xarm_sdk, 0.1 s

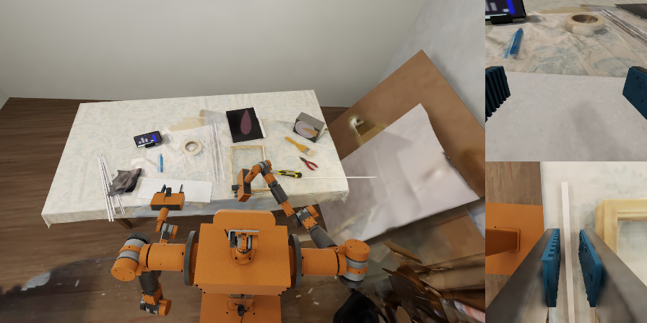R 455 42 18, -3 34 -94, 100 7 0, 14. L 456 397 75, 92 2 -39, 3 -100 2, 88. Camera -180 4 1348, 54 1 -84, 3 -100 1
right.set_servo_cartesian([455.0, 42.3, 18.1, -180.0, -20.1, 94.3])
right.set_gripper_position(131)
left.set_servo_cartesian([455.8, 397.3, 75.0, 177.4, -66.7, 4.2])
left.set_gripper_position(850)

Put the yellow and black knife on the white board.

right.set_servo_cartesian([454.6, 42.4, 23.1, -180.0, -20.1, 94.3])
right.set_gripper_position(122)
